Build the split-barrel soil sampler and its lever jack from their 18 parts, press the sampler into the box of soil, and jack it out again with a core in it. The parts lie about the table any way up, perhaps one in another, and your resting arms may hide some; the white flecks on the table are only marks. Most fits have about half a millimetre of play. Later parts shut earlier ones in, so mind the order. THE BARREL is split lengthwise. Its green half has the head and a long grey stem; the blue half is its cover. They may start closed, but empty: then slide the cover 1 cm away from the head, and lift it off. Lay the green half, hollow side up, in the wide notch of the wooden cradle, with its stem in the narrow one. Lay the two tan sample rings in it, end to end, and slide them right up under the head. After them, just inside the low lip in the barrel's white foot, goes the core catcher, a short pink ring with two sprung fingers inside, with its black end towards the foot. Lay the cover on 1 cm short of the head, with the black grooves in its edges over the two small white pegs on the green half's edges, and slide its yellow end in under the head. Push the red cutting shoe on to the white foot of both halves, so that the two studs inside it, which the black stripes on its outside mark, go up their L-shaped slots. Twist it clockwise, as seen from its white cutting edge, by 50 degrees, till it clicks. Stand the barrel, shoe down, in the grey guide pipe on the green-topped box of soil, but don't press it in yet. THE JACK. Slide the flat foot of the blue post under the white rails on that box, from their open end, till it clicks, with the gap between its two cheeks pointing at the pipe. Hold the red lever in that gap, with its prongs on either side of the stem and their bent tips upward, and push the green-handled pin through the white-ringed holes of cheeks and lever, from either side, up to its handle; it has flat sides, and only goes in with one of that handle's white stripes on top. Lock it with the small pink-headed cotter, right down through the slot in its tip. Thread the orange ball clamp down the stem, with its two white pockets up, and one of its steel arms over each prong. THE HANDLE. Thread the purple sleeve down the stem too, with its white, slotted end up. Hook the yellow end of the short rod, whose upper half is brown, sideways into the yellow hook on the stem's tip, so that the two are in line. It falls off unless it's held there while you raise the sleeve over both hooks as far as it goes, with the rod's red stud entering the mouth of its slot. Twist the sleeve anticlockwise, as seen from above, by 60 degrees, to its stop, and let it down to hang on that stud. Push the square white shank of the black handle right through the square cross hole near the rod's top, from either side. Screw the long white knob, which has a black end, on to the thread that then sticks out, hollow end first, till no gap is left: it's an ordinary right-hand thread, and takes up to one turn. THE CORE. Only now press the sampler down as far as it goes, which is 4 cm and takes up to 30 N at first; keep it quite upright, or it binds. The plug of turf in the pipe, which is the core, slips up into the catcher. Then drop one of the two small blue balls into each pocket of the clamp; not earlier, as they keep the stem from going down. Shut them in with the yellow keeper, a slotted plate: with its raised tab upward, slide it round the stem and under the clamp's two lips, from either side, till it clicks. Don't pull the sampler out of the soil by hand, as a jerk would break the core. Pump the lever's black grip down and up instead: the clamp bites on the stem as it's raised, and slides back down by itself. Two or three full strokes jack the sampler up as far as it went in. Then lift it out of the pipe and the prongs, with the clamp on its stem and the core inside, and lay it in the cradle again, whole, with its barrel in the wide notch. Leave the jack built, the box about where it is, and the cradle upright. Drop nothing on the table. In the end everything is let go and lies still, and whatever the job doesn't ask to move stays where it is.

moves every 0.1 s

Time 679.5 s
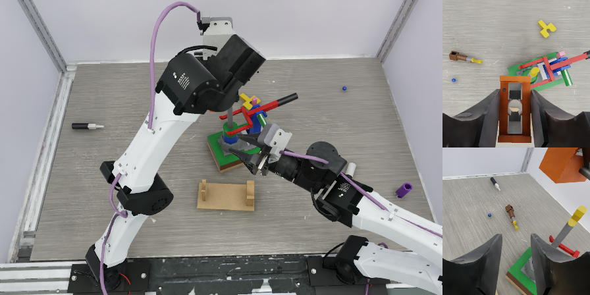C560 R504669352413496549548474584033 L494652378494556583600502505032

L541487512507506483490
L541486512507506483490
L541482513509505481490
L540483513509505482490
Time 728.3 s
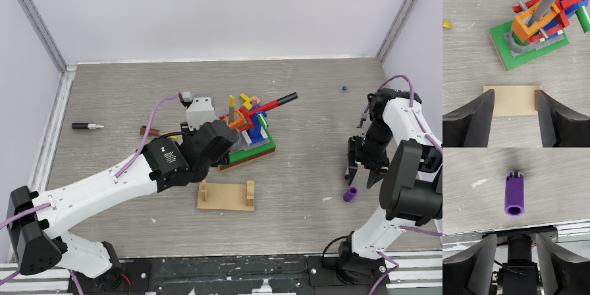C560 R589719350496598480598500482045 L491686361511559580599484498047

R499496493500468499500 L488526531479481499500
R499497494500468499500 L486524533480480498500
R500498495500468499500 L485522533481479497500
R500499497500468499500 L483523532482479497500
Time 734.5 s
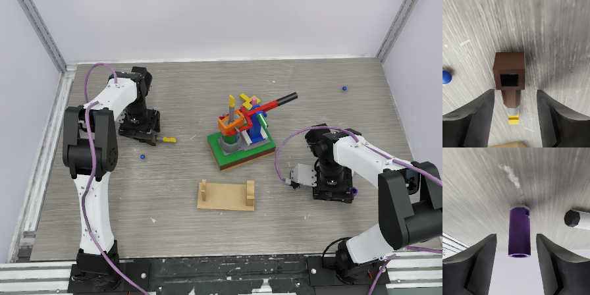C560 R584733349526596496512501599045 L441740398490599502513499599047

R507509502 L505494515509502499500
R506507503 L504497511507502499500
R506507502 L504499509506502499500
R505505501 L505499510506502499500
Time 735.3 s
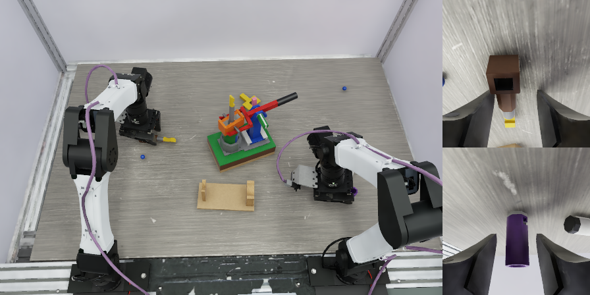C560 R585735349526597497512499599045 L441741398490599504513498599047

R504501499 L505500510506502499500
R504501499 L505500510505502499500
R502500500 L504500510505502499500
L505500510505502499500
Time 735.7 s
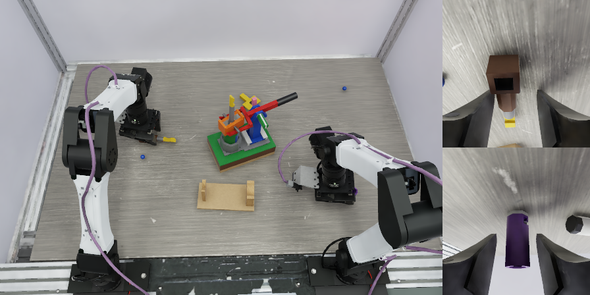C560 R586735349526597497511500599045 L441741398490599504513497599047

L504500510505502499500
L504500509505502499500
L504500509505501499500
L504500509505501499500
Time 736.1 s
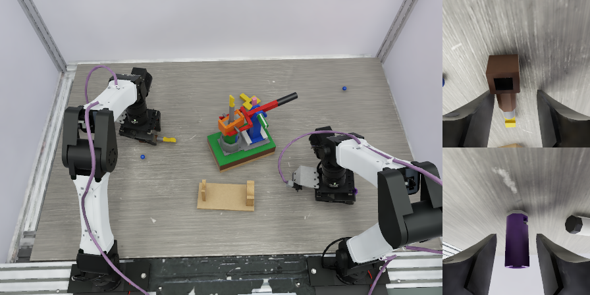C560 R586735349526597497511500599045 L441741398490599505514497599047

L504500509505501499500
L504500510504501499500
R500500500500500500468 L504500509504501499463
R500500500500500500468 L504500510504501499463
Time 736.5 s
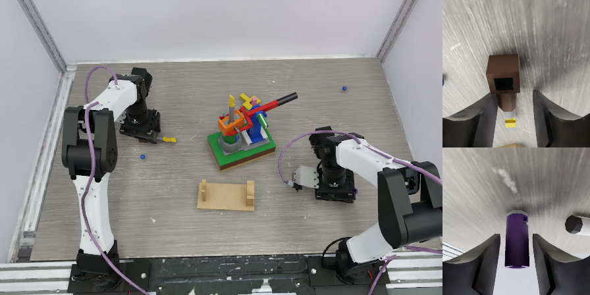C560 R586735349526597497511500599030 L441741399490599506514495599029

R500500500500500500477 L504500509504501499473
R500500500500500500490 L502500505502500500491
R500500500500500500490 L500500500500500500491
R500500500500500500490 L499501497498500500491
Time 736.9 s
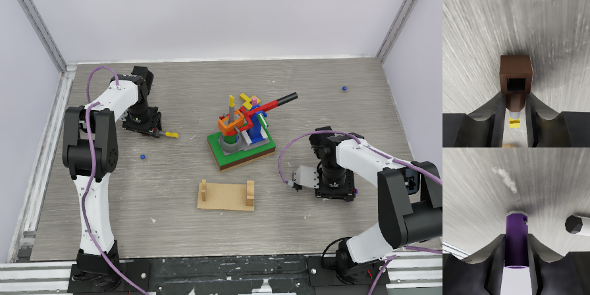C560 R586735349526597497511500599024 L442740402491599511515491598020

L499501496
L499501496
L499501496
L499501497
L499500497
L499500497
L499500498
L500500497
L500500498
L500500498
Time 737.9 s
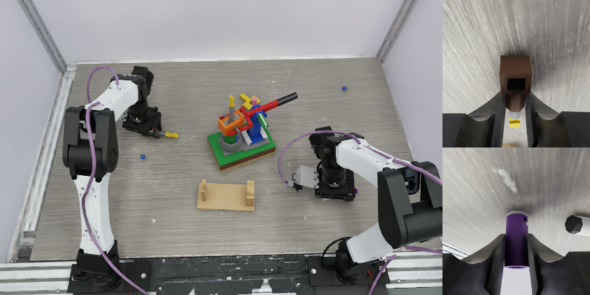C560 R586735349526597497511500599024 L442740401490599510515492599020

hold
hold
hold
hold
hold
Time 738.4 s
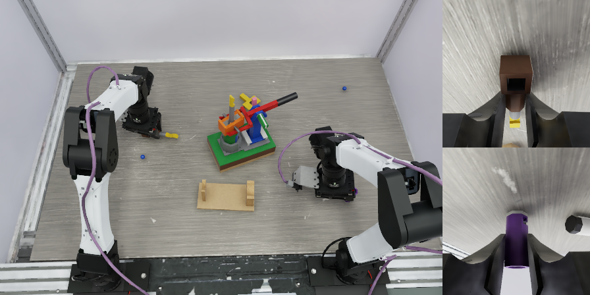C560 R586735349526597497511500599024 L442741401490599509515492599020

R500500500500500500529 L500500501501500500517
R500500500500500500529 L500500501501500500517
R500500500500500500525 L500500501501500500515
hold
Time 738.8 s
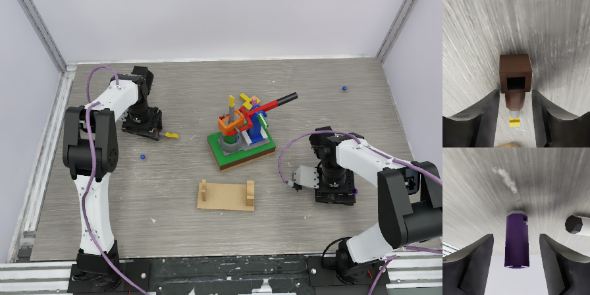C560 R586735349526597497511500599052 L442740401491599509515492599035

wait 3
R499498504501500500500 L501498502
R498496507502500501500 L502496505502500499500
R498496507502506501500 L501495506501500498500
R498497507502512501500 L499495506501499497500
R498497508502518502500 L500495505500500496500
R498497506501523502500 L501494505499500495500
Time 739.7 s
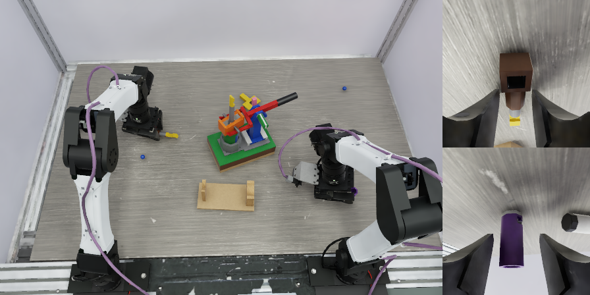C560 R586735351526596496519499598052 L443740401492599509515493599035

R498497503501526502500 L500494505499500494500
R496497501500527503500 L498493506498500494500
R496498500500528503500 L497493505498500494500
R496498499500529503500 L497493506498500494500
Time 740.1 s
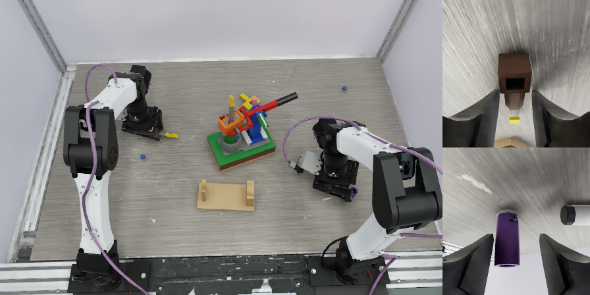C560 R587735352525596491541498591052 L443741401496600506515495599035

R495498499500529503500 L498495504498500494500
R495498499500529503500 L498495502498500495500
R495499497499528503500 L497497501498500495500
R496499496498527503500 L497497501497500495500
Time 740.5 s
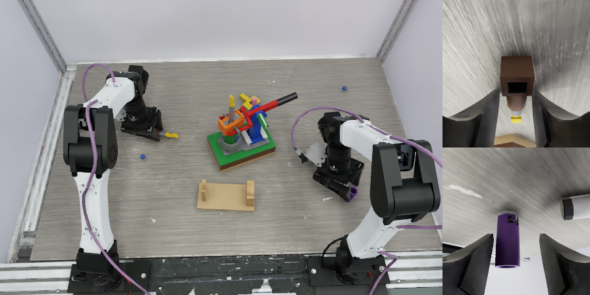C560 R588735352522597486562497579052 L443741401500600503516497599035

R496500494498525502500 L496498501497499496500
R496499494498523502500 L495499500497499497500
R495499496499516502500 L495499500498499498500
R494498498499511502500 L496499501
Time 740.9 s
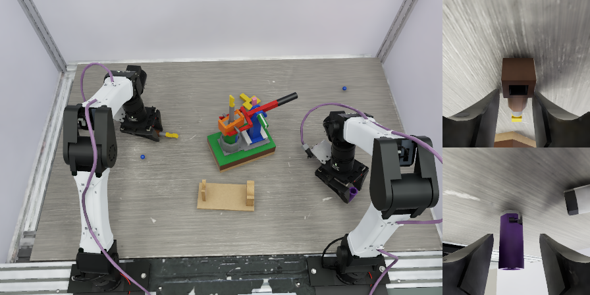C560 R588736350519596481575498567052 L443741400503600501515499599035

R494497500499507502500 L496499501
R494497500499505502500 L496499501
R495497501499504502500 L496499501
R495498501500503502500 L496499501
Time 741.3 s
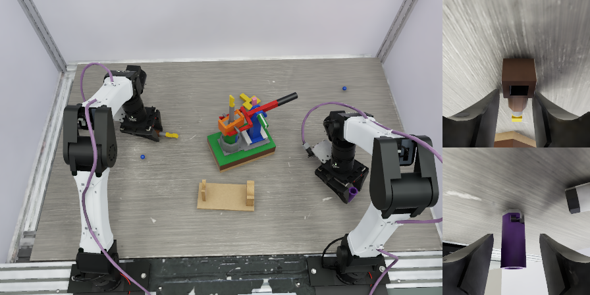C560 R588736350518596481577498564052 L443741400503600500515499599035

R496498501500503502500 L496499501
R497499500 L496498501
R498499500 L497498501
L498499502
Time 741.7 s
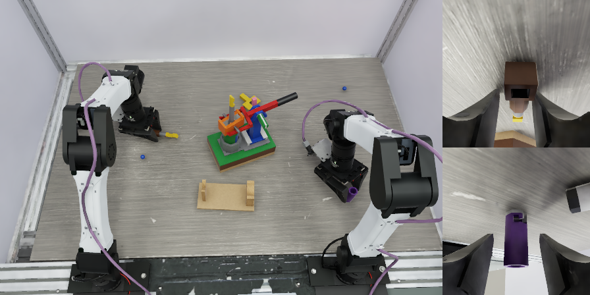C560 R587735350516597480578500562052 L442741400504600499515500599035

L500499502
L500499502
L500499502
L500499502
L500499502
L500499502
L500499502
L500499502
L500499502
R500500500500499500461 L500499502501500500475
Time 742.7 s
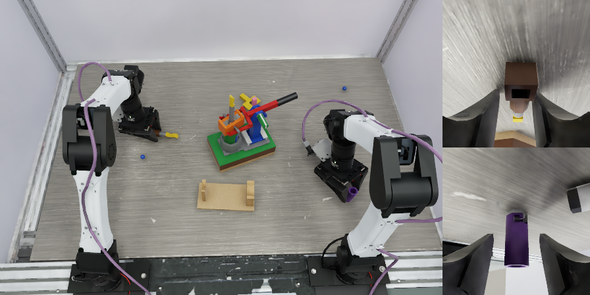C560 R587735350516597480578500562047 L442741400504600499515500599033

R500500500500499500461 L500499502501500500475
R500500500500500500471 L501499501501500500481
R500500500500500500490 L501499501500500500486
R500500500500500500490 L501499501500500500486
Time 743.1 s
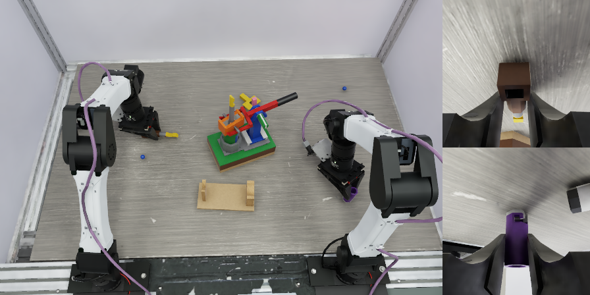C560 R587735350516597480578500562024 L442741400504600499515500599025

R500501500500500500490 L501499501500500500486
hold
hold
L502499500
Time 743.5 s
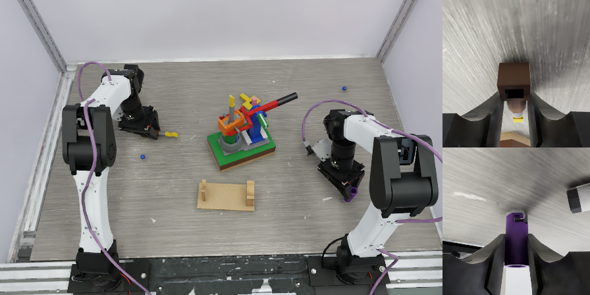C560 R587735350516597480578500562024 L441741401503600500515500599025

L502500499
L502501498
L502501498
L502501498
L502501498
L501501498
L501501498
hold
L501500498
hold
R500495504501500500490 L500500499500500499514
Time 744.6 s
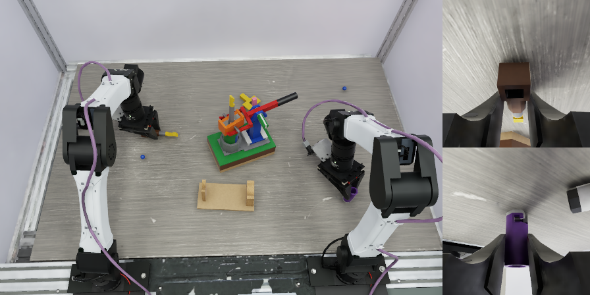C560 R587735350516597480578500562024 L441741401503600500515500599025

R500489507502500500490 L500500499500500499510
R500483507 L500500499500500500509
R500478505
R499474495500499499490 L502501499
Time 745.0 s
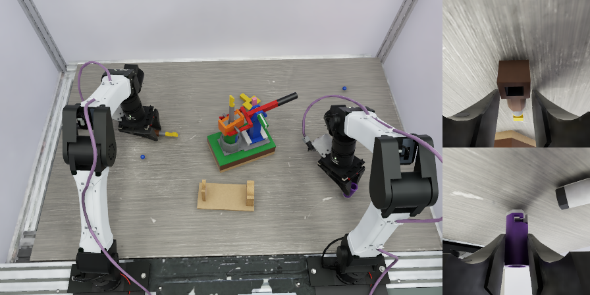C560 R587733352516597482578499562024 L442741401504600500515500599035

R498470486499499498490 L504501498500501500500
R497462479503500495490 L505501498
R497455476507500492490 L504501499
R497458476512501488490 L505501499
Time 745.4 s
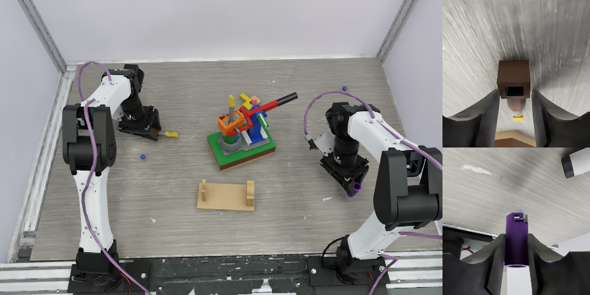C560 R586724349518597486578494562024 L442741401504600500515500599035

R498466475515503485490 L505501498
R501480482516506484490 L505501498
R503489492519508484490 L504501499
R504494504522509485490 L503501499
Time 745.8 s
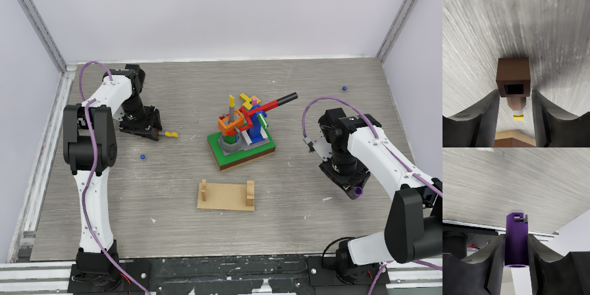C560 R584718344528596500578477558024 L442741401504600500515500599035

R503497512525509486490 L503501499
R501497519528509487490 L502501499
R500497523530510489490
R499496525532510491490 L501500500501499500475
